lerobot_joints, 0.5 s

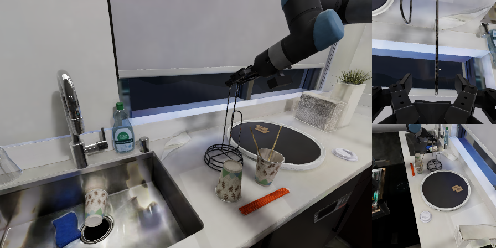R joints -186 -73 71 39 73 -13, 662 143 335, 79 22 -57, -27 96 0, 64. Camera 129 555 457, 84 -35 -41, -37 -93 3
{"j1.pos": -185.7, "j2.pos": -72.9, "j3.pos": 70.8, "j4.pos": 39.2, "j5.pos": 72.5, "j6.pos": -12.9, "grip.pos": 75}

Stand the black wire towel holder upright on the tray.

{"j1.pos": -185.5, "j2.pos": -72.6, "j3.pos": 70.7, "j4.pos": 39.0, "j5.pos": 72.7, "j6.pos": -12.8, "grip.pos": 28}
